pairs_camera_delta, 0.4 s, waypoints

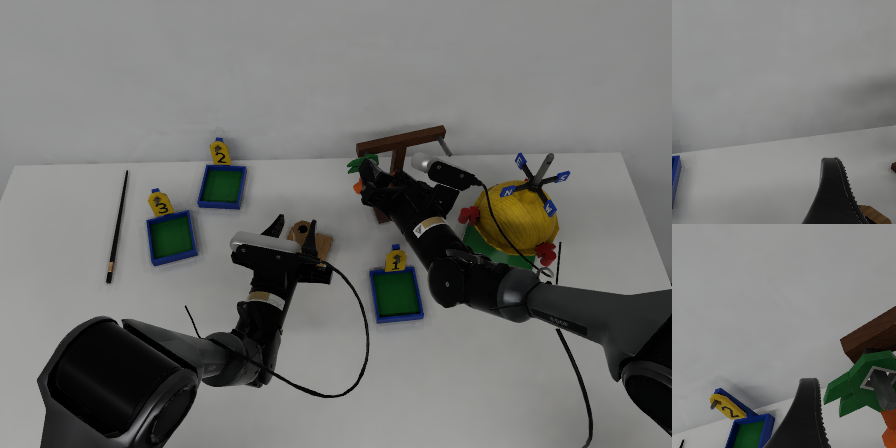R 71 -77 750, -37 -65 67, 78 17 60, 60. L -60 4 758, 23 -76 61, 97 20 -12, 44. Camera 782, 0 -52 -86

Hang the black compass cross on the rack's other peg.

R: position x=+99 y=+4 z=-99 rotation rx=-8.7 ry=+10.8 rz=-20.4 grip=+1 | L: position x=+0 y=+0 z=+0 rotation rx=-0.1 ry=+0.0 rz=+0.0 grip=+1
